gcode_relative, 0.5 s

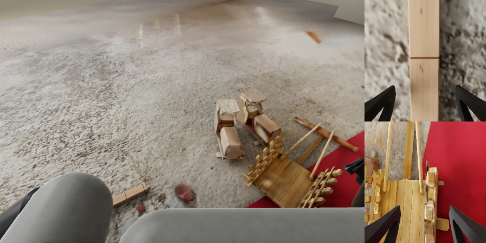R 365 -543 201, 57 -14 -81, -69 -62 -38, 56. L 307 399 38, 15 -29 -94, -88 -47 0, 69. Base. Camera 64 60 785, 69 -1 -72, -1 -100 0

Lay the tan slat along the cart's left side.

T1 G91 G1 X-0.2 Y-0.4 Z-4.8 A-0.1 B0.0 C0.0 S57.6
T2 G91 G1 X-0.8 Y1.1 Z-5.7 A0.1 B0.1 C0.2 S69.3
